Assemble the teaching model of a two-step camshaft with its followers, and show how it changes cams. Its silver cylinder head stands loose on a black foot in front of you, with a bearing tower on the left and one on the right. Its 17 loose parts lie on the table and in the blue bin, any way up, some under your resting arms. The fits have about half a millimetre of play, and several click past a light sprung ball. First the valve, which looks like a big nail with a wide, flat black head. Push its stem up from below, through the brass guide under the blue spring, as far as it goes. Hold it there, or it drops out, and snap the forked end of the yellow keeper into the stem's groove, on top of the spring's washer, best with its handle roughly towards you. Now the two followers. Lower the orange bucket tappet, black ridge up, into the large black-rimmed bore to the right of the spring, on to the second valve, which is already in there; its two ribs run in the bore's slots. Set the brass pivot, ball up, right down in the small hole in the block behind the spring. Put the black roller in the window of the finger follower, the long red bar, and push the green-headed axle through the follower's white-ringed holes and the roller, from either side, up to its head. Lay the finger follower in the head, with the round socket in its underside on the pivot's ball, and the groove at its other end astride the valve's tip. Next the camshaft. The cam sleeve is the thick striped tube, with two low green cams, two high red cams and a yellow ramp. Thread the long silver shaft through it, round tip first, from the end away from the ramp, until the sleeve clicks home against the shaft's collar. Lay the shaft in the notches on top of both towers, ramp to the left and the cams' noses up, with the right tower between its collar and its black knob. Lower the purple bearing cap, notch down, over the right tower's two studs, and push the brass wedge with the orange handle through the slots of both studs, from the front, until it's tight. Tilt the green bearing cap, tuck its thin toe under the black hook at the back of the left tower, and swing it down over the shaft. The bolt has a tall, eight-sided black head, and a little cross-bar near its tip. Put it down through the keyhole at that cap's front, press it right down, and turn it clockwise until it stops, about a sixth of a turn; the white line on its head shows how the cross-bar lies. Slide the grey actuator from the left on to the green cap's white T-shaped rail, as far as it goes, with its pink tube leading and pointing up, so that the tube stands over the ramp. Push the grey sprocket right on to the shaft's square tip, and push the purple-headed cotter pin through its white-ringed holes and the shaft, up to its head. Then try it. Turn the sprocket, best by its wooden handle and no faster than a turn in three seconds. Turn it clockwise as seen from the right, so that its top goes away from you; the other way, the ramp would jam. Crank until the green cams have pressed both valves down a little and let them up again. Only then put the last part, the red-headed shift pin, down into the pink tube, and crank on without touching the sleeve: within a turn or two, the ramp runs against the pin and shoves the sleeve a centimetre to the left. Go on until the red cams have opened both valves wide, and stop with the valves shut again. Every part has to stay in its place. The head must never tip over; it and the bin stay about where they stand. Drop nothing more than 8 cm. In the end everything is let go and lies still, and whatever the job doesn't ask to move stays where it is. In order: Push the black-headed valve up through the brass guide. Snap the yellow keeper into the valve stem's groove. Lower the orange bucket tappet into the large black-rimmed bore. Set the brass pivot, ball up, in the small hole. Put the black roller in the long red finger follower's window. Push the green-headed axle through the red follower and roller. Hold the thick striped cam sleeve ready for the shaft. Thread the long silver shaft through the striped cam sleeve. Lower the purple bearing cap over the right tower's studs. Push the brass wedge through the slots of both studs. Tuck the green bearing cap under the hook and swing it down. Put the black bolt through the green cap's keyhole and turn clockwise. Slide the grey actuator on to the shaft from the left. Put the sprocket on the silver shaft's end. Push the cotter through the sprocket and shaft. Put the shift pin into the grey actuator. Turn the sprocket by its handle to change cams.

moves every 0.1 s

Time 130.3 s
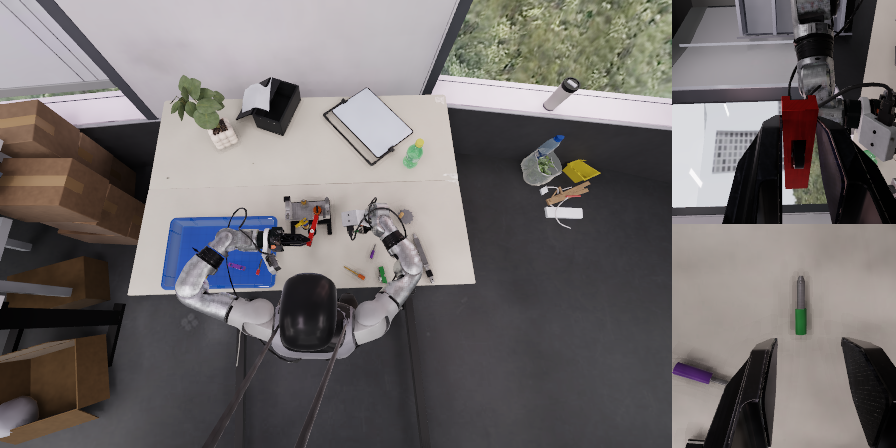C573 R525752324478598500493498600035e554703282 L486694296600499503501600501018e413690265

R507503500498503496500e499493503
R505500501e500493501
R502501499
R503501500
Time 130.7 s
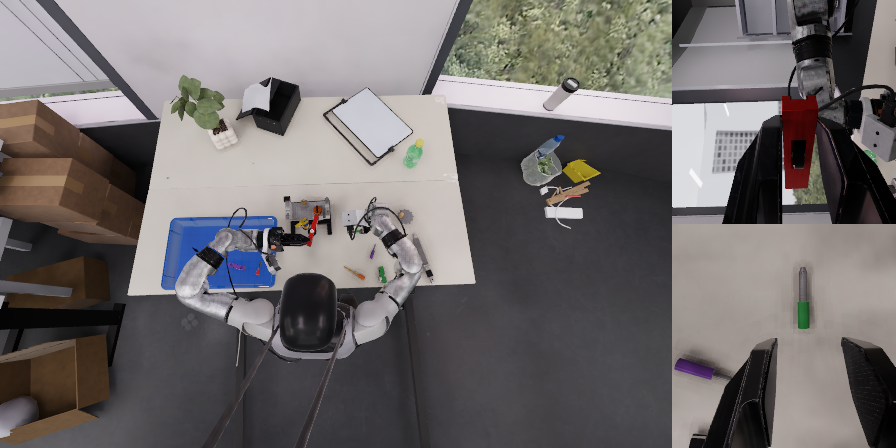C573 R526752324480598500493499600035e554702283 L486694296600499503501600501018e413690265

R503500501
R503500500
R502500500
R500499500
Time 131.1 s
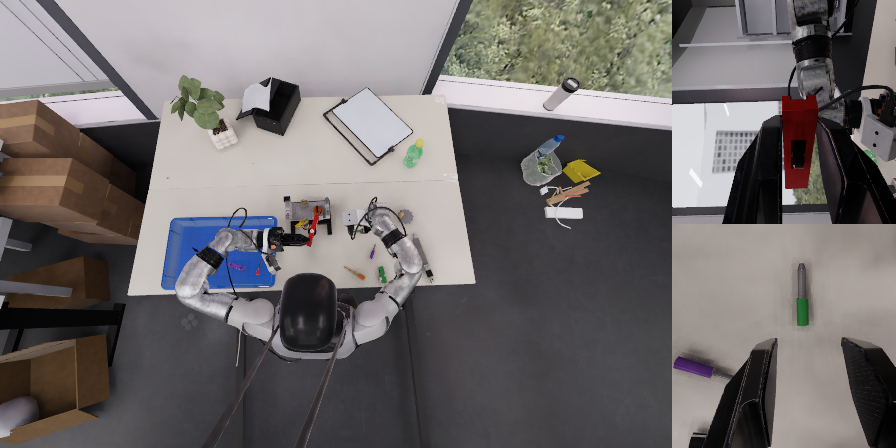C573 R526752325481598500494499600035e554702283 L486694296600499503501600501018e413690265

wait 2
R497511499
R495522498500498500500
R495527499
R496524500
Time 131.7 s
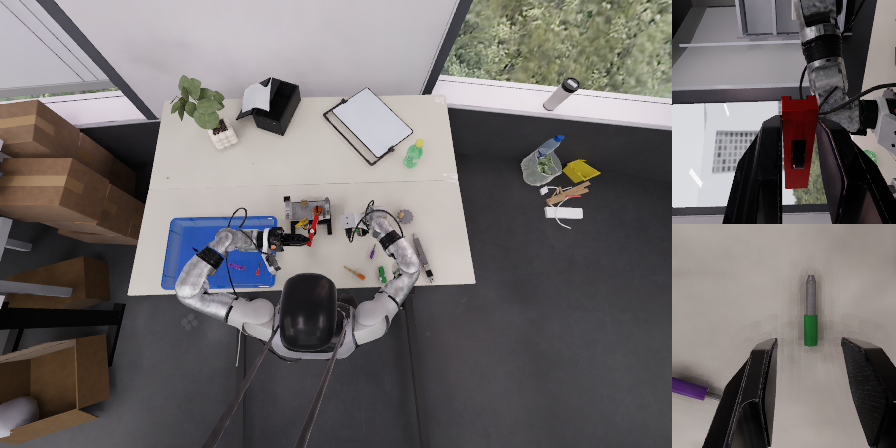C573 R524759324480598498493500600035e553705283 L486694296600499503501600501018e413690265

R498518501
R498514501
R499508501
R499504500
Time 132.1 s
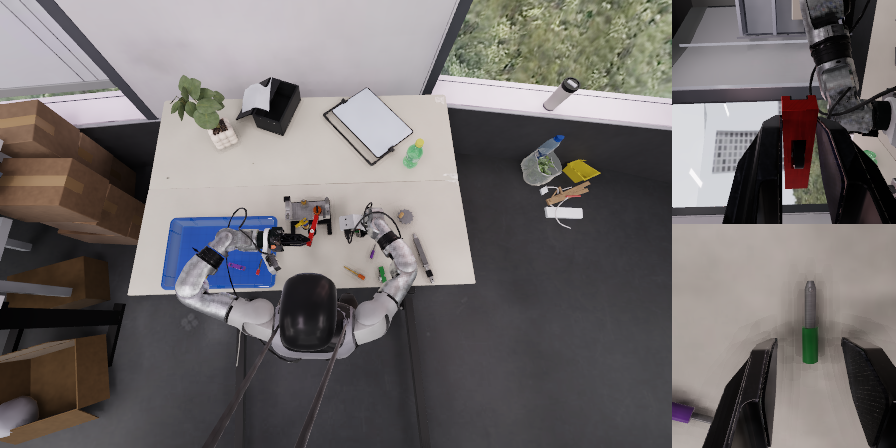C573 R524762324480598499493500600035e551707283 L486694296600499503501600501018e413690265

R500502499500500500464
R500502499500500500464
R499502499500500500478
R500502500500500500493
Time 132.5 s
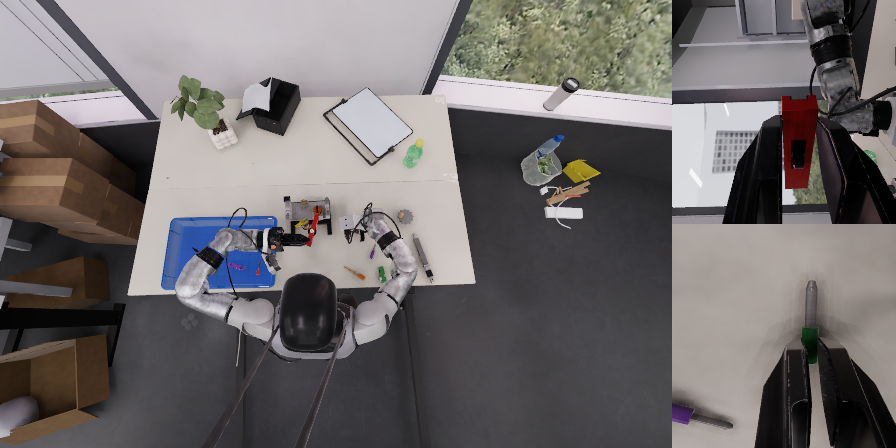C573 R524763324480598499493500600007e551707283 L486694296600499503501600501018e413690265

R500502500500500500493
R500502500500500500493
R500496500
R500491500
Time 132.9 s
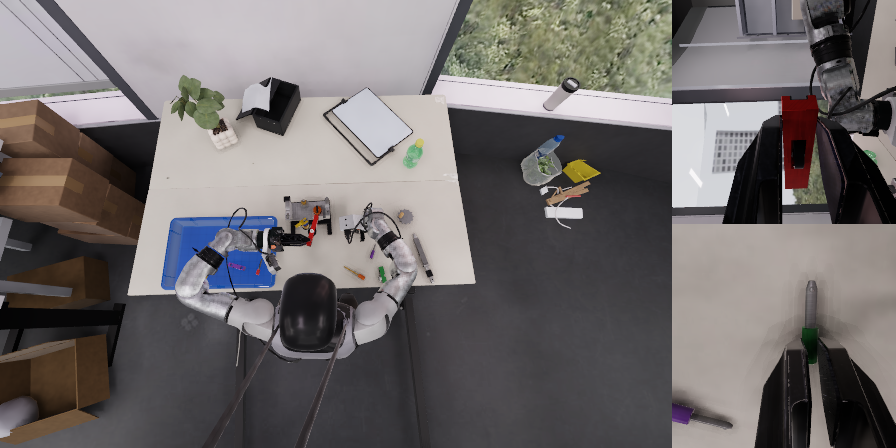C573 R524762324480598499493500600007e552706283 L486694296600499503501600501018e413690265

R499483499
R499475500
R499481501e502485502
R498489500e501489502
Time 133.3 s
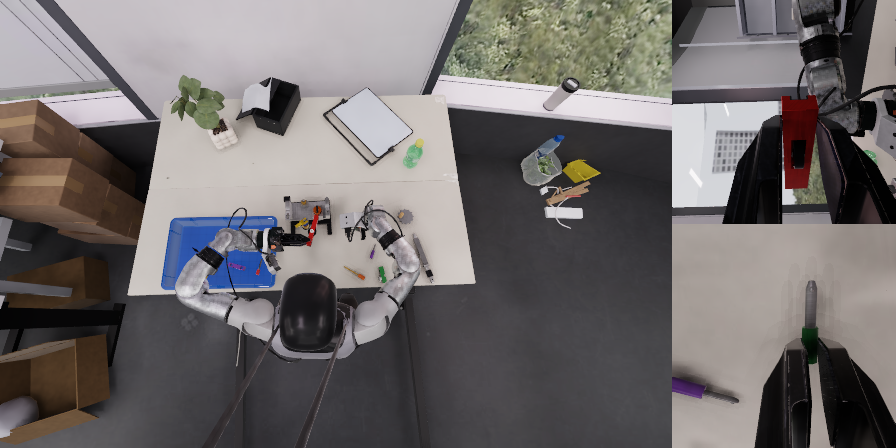C573 R524757324481598500493499600007e553703283 L486694296600499503501600501018e413690265

R499497498
hold
R500497501
R500497501
